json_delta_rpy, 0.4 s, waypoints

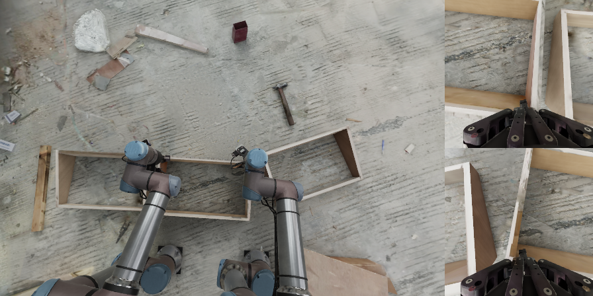R 529 -162 132, 0 0 -100, -15 99 0, 0. L 535 292 136, 0 -1 -100, -10 100 -1, 0. Camera 439 -37 1120, 18 1 -98, 5 -100 0

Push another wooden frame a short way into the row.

{"right": {"position": {"x": -4.7, "y": -2.5, "z": -0.4}, "rotation": {"roll": 0.1, "pitch": 0.0, "yaw": -0.5}}, "left": {"position": {"x": -1.4, "y": -1.7, "z": -1.4}, "rotation": {"roll": -0.1, "pitch": 0.0, "yaw": -0.4}}}
